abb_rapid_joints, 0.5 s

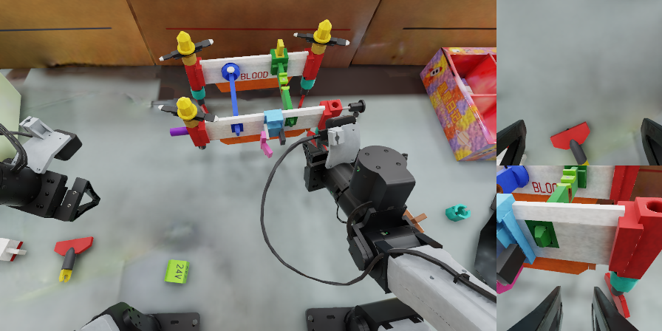R joints 8 66 15 28 -6 -2, 331 -132 120, 89 24 -38, 26 -97 -1, 27. L joints 36 82 63 -62 11 52, 239 331 126, 23 -7 -97, -30 -96 0, 97. Camera 80 6 553, 43 -1 -90, -3 -100 0
T_ROB_R: MoveAbsJ [8.3,65.7,15.4,27.8,-6.4,-1.8], vmax, fine, tool0;
T_ROB_R: g_MoveTo 26.8;
T_ROB_L: MoveAbsJ [35.6,82.2,63.3,-62.5,10.6,51.7], vmax, fine, tool0;
T_ROB_L: g_MoveTo 96.9;

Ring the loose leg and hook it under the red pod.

T_ROB_R: g_MoveTo 27.5;
T_ROB_L: MoveAbsJ [45.4,80.9,53.1,-53.8,8.8,48.2], vmax, fine, tool0;
T_ROB_L: g_MoveTo 97.8;
